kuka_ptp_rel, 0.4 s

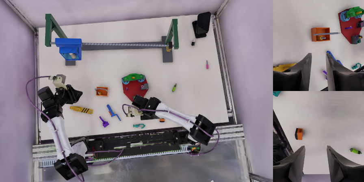R joints 55 94 67 -63 -1 -33, 159 -104 88, -1 2 -100, 100 -3 -1, 42. L joints 20 69 55 -40 42 7, 290 294 186, 63 -48 -61, -19 -86 48, 25. Camera 40 21 1391, 19 -3 -98, -10 -99 1

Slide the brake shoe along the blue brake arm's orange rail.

R: PTP_REL {A1 3.52, A2 0.08, A3 -0.96, A4 -3.10, A5 0.59, A6 4.87}
R: GRIP(42.0)
L: GRIP(25.2)
